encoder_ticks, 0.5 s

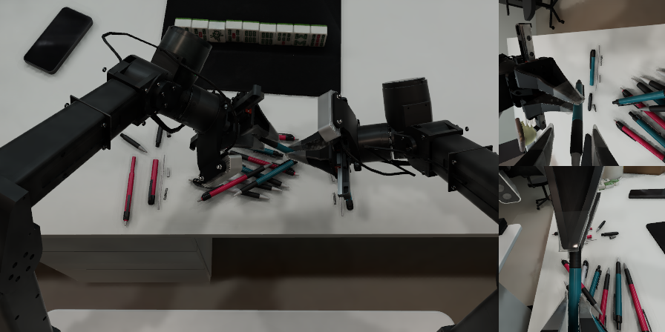R joints 12 101 55 -12 -67 -47, 317 -75 122, 3 94 -33, 99 -8 -15, 11. L joints -29 110 85 -39 49 140, 325 -24 154, -13 -81 -58, -7 59 -81, 32. Camera 0 1 850, 37 0 -93, 0 -100 0
2187,3194,2674,1912,1290,1512,11,1717,3300,3019,1602,2604,3637,32

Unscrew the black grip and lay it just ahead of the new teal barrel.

2187,3192,2673,1912,1291,1513,0,1725,3301,3005,1608,2620,3648,0
